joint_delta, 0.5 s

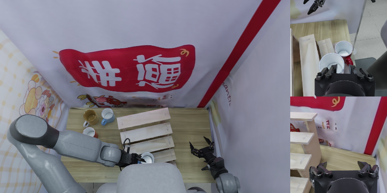R joints 45 -62 -107 138 40 -20 -17, 302 -329 215, 79 22 -57, 27 -96 1, 89. L joints -56 -60 113 -139 -77 17 -3, 179 -23 215, -9 -56 -83, -98 17 -1, 36. Camera 62 -28 1397, 41 -2 -91, -5 -100 -1

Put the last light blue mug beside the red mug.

L581458479537505509456464
